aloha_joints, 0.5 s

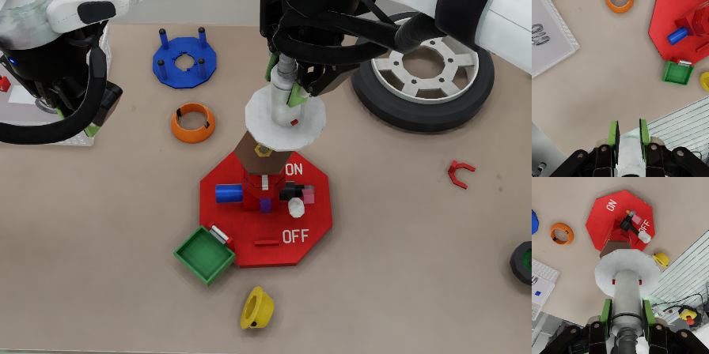R joints 41 -4 -3 -101 16 98 94, 391 -19 322, -14 22 -97, -84 -55 0, 35. L joints -35 -26 6 -126 3 100 -2, 366 211 284, 0 0 -100, -45 -89 0, 23. Camera -13 -8 861, 47 2 -88, 2 -100 -1
[-0.618, -0.461, 0.106, -2.200, 0.054, 1.747, -0.040, 0.28, 0.710, -0.073, -0.054, -1.759, 0.278, 1.711, 1.641, 0.42]

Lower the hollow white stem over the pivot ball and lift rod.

[-0.617, -0.461, 0.105, -2.200, 0.054, 1.747, -0.040, 0.28, 0.722, -0.009, -0.040, -1.706, 0.284, 1.729, 1.659, 0.00]
